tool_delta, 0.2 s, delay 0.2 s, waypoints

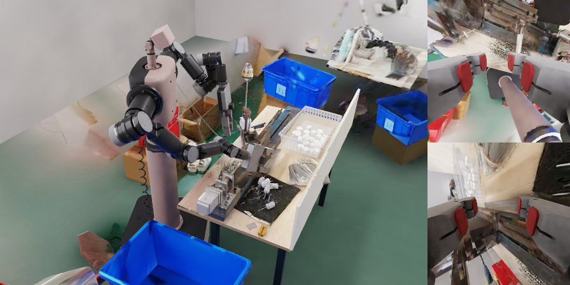R 311 1289 1692, 53 60 60, -36 80 -48, 101. L 83 1136 1767, 13 98 -16, -25 -13 -96, 55. Camera 1346, 0 56 83, 100 0 0

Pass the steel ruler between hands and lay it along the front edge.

R500500500500500500505 L500500500500500500497
